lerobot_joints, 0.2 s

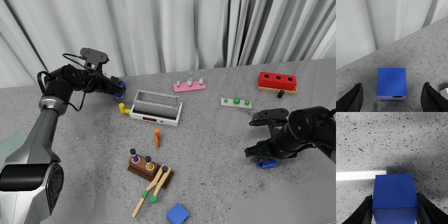R joints 2 82 -57 1 60 1, 278 -267 46, 19 0 -98, 3 -100 0, 40. L joints -8 128 -119 -26 45 34, 594 162 85, 66 -39 -64, -51 -86 0, 61. Camera 8 50 657, 60 -8 -80, -14 -99 0
{"right_j1.pos": 2.4, "right_j2.pos": 81.7, "right_j3.pos": -56.9, "right_j4.pos": 1.4, "right_j5.pos": 60.1, "right_j6.pos": 0.8, "right_grip.pos": 40, "left_j1.pos": -7.8, "left_j2.pos": 128.2, "left_j3.pos": -119.1, "left_j4.pos": -26.4, "left_j5.pos": 44.9, "left_j6.pos": 33.7, "left_grip.pos": 61}

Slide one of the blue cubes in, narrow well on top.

{"right_j1.pos": 2.4, "right_j2.pos": 81.7, "right_j3.pos": -56.9, "right_j4.pos": 1.4, "right_j5.pos": 60.0, "right_j6.pos": 0.6, "right_grip.pos": 0, "left_j1.pos": -7.8, "left_j2.pos": 128.3, "left_j3.pos": -119.2, "left_j4.pos": -26.3, "left_j5.pos": 45.2, "left_j6.pos": 33.5, "left_grip.pos": 62}
